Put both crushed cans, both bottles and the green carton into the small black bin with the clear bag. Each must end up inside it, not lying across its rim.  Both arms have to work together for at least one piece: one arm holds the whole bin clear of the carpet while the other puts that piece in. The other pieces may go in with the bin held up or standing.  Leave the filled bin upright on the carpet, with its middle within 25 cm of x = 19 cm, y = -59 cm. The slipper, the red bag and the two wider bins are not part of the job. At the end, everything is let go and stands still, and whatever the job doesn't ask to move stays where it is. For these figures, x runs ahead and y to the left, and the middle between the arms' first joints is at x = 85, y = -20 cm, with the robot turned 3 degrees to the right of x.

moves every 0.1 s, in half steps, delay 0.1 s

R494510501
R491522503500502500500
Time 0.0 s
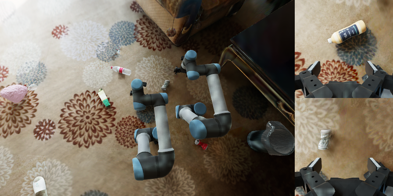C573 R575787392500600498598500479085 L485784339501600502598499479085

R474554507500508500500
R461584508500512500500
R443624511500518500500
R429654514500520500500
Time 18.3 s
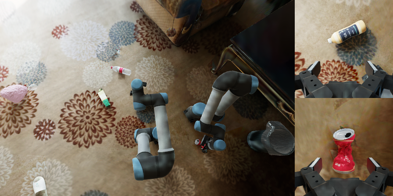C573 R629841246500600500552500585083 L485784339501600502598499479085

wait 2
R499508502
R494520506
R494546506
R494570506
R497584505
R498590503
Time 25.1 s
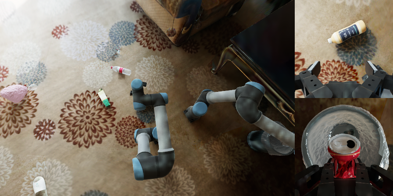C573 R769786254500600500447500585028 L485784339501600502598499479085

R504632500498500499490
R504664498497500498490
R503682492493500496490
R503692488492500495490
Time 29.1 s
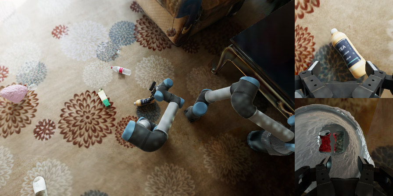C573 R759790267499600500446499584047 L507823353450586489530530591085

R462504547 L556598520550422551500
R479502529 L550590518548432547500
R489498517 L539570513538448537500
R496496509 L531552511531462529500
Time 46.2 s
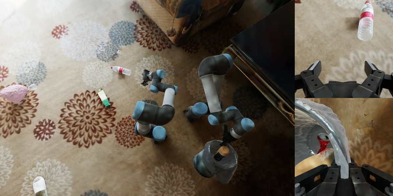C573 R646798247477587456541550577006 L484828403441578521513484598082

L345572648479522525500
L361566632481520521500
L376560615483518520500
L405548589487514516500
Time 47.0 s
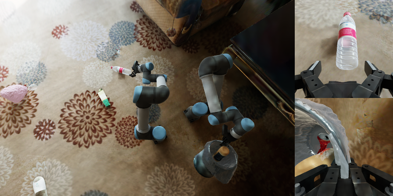C573 R646798247477587456541550577006 L456840430433571520528499596082

L493508507
L497506505
L498506503
L499506502
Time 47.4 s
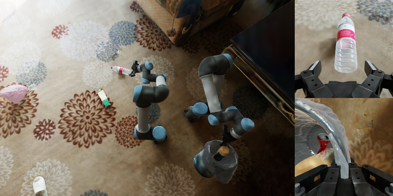C573 R646798247477587456541550577006 L455840431432570521529500596082

L500504500
hold
hold
hold
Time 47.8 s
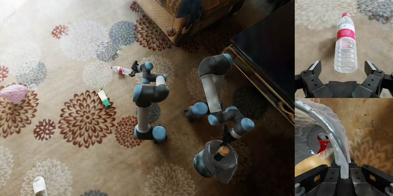C573 R646798247477587456541550577006 L455841431432570521529500596082

hold
L491508506
L481516514500502500500
L463542521
L448566526
L441582526
L437588524
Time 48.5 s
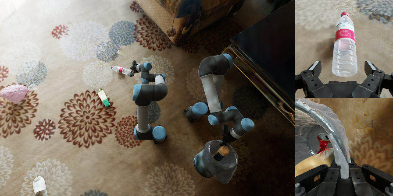C573 R646798247477587456541550577006 L451845433432570521530500596082

L445578519
L454566516
L470546509
L481528507
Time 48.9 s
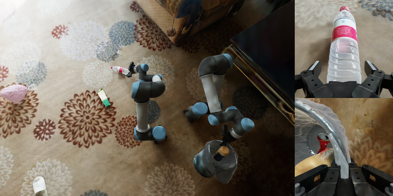C573 R646798247477587456541550577006 L445855435432570521530500595082

L491516503500502500494
L494506501499502497494
L497500501499502497460
L499498502501500498460
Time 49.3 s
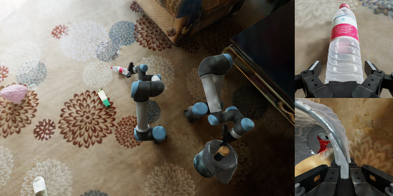C573 R646798247477587456541550577006 L443857436432570521530500595079

L500496500500500500460
L500494500500500500460
L500494500500500500460
L500494500500500500460
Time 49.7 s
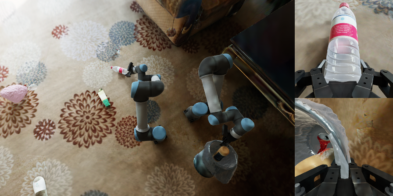C573 R646798247477587456541550577006 L443857436433571521530500595058

L502494501500500500460
L502494501500500500460
L502494501
L501494503
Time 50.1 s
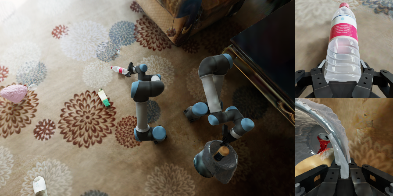C573 R646798247477587456541550577006 L443857436433571521530500595057

L501496503
hold
hold
L500486500
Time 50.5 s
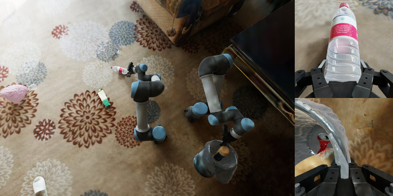C573 R646798247477587456541550577006 L443857436433571521530500595057

L500474500
L507442493501500498490
L515416488502498497490
L545392460505494492490
L573378435510488485490
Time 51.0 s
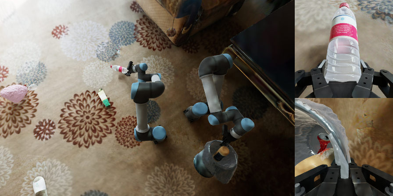C573 R646798247477587456541550577006 L443850436433571522530499595057

L603376410513484480490
L624378389516480475490
L638386375516476472490
L646392366517476470490
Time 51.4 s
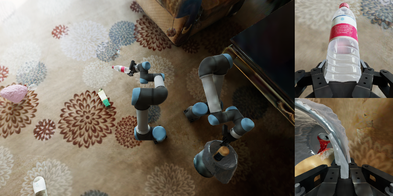C573 R646798247477587456541550577006 L454835427437575522524492597057

L650398359517474470490
L652402356517474470490
L651404354516474472490
L649404353516474472490
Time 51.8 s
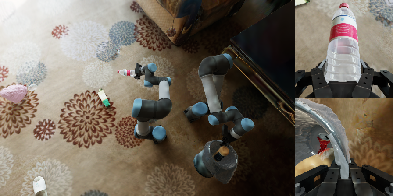C573 R646798247477587456541550577006 L472821411444580522512482598057

L649404353515476474490
L647404352515476474490
L646404351515476474490
L646404351513476475490
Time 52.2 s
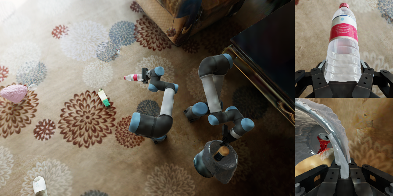C573 R646798247477587456541550577006 L490808395452585522499474597057

L644404350513476475490
L644406350512476477490
L644406350511478476490
L642408349511478476490
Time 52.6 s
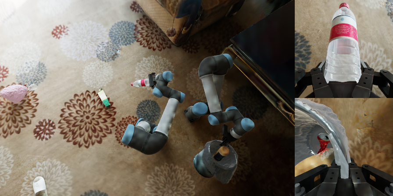C573 R646798247477587456541550577006 L508795377459588523487469594057

L642406349509480475490
L642406349509480475490
L641406348507480474490
L641406348506480475490
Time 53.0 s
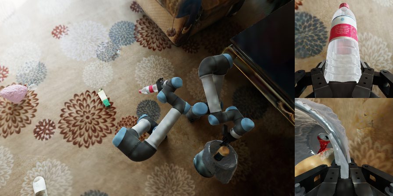C573 R646798247477587456541550577006 L526784360466591524475467591057

L636404347505480474490
L635404346503480476490
L630404346503480476490
L626402345502480478490
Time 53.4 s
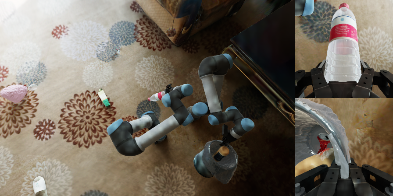C573 R646798247477587456541550577006 L543772342474594524464468588057

L622402343502480478490
L621402342500482478490
L620402339500480478490
L619402337500480478490
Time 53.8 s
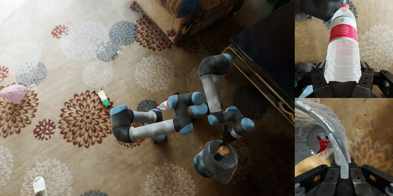C573 R646798247477587456541550577006 L559760323482596523454471584057

L622404336500480478490
L626406334500478478490
L633412334501478479490
L638416334501476479490
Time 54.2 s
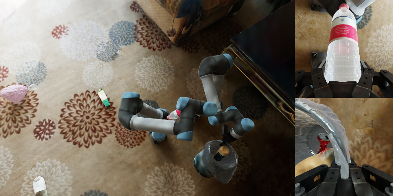C573 R646798247477587456541550577006 L573748304489597522444476579057

L647424335502474478490
L654432338502472478490
L663442343503470476490
L671450346505468474490
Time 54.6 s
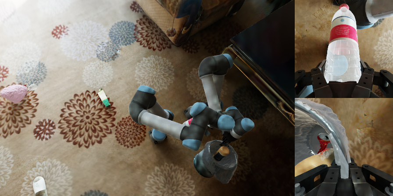C573 R646798247477587456541550577006 L590739285496597522434481573057

L681462352506466473490
L686470358506466473490
L691482366504466472490
L693492374504466472490
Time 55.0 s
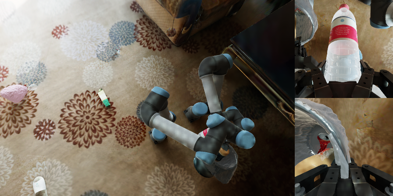C573 R646798247477587456541549577006 L611733268504597524423488562057

L676500392503468473490
L659506408502472478490
L624510430502478482490
L596510447501484487490
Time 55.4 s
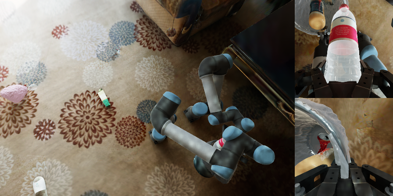C573 R646798247477587456541549577006 L632732255511596526414496551057

L562510466503490492490
L540508478500494496490
L523508486
L514506493
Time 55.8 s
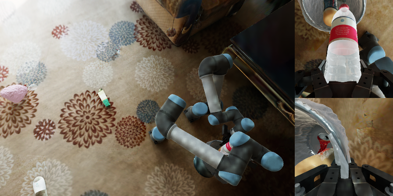C573 R646798247477587456541549577006 L640732250514595527412500547057

L509506494
L507506497
L504506498
L504504498
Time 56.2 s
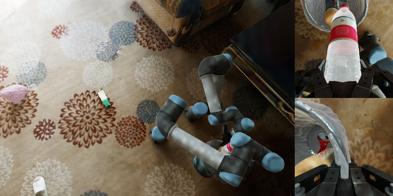C573 R646798247477587456541549577006 L641733249514595527411500546057

hold
hold
hold
hold
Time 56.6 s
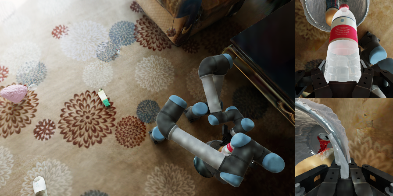C573 R646798247477587456541549577006 L642733249514595527411500546057

hold
L495510497
L491522492
L482554479
L472582465
L465606454
L460624448
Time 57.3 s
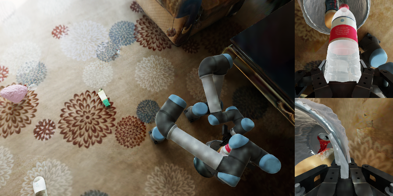C573 R646798247477587456541549577006 L641738247514595527411500546057

L459630445
L457634444
L459630445
L461628446
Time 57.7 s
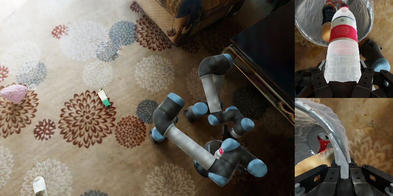C573 R646798247477587456541549577006 L636753241514595527411500546057

L465620451
L468612453
L474600459
L475590465
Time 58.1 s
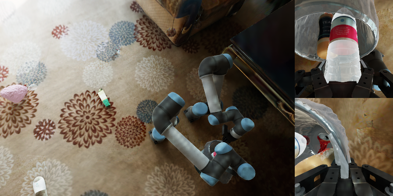C573 R646798247477587456541549577006 L633768235514595527411500546057

L481574471
L484560478
L488540485
L491524492
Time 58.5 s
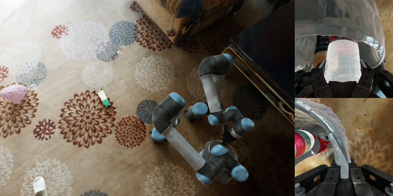C573 R646798247477587456541549577006 L630777231514595527411500546057

L493514496500500500517
L495506497500500500517
L497502498500500500517
L498500499500502500517
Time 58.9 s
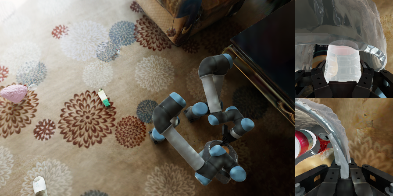C573 R646798247477587456541549577006 L630780230514595527411500546059

L500498500500502500514
hold
hold
hold
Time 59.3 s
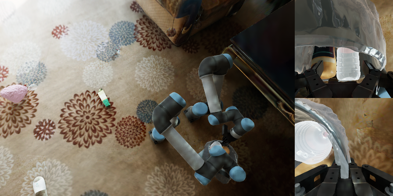C573 R646798247477587456540549577006 L629780230514595527411500546074

L498486499
L498472496
L495434490
L492398483
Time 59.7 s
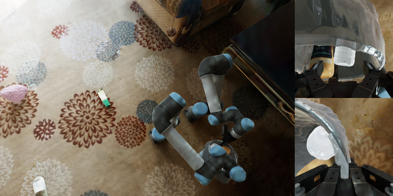C573 R646798247477587456540549577006 L629779230514595527412500547074

L489378481
L486370481
L471386512503508507500
L459404542505516510500
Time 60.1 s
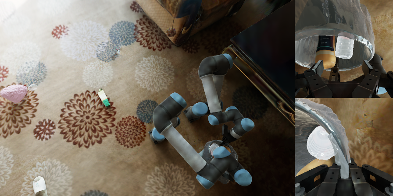C573 R646798247477587456540549577006 L628766228514595527412500547074

L436434592509530520500
L419454633513540525500
L403476666512548529500
L394492686513552532500
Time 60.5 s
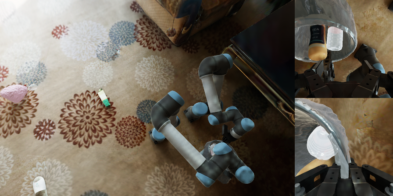C573 R646798247477587456540549577006 L621756237511595529417493556074

L388506697511554535500
L383514700511554535500
L380520701508552536500
L376524701506552535500
